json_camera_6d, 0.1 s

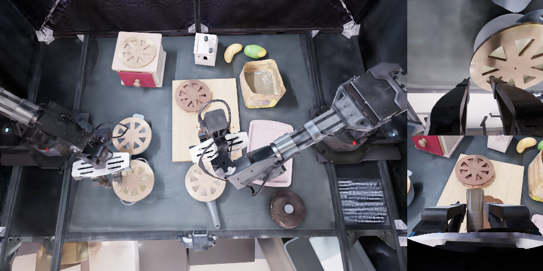R 19 -12 763, -22 -48 85, 95 -29 9, 24. L -263 141 789, 8 56 83, 98 -18 3, 25. Camera 874, -1 -32 -95
{"right": {"position": [0.019, -0.012, 0.763], "rotation": [-0.202, -0.829, -0.522, 0.954, -0.288, 0.089], "gripper": 0.024}, "left": {"position": [-0.263, 0.141, 0.789], "rotation": [-0.170, -0.810, 0.561, 0.982, -0.184, 0.032], "gripper": 0.025}}

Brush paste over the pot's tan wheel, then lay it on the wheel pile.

{"right": {"position": [0.019, -0.012, 0.763], "rotation": [-0.202, -0.828, -0.522, 0.954, -0.288, 0.087], "gripper": 0.000}, "left": {"position": [-0.265, 0.141, 0.792], "rotation": [-0.169, -0.800, 0.577, 0.983, -0.179, 0.040], "gripper": 0.024}}
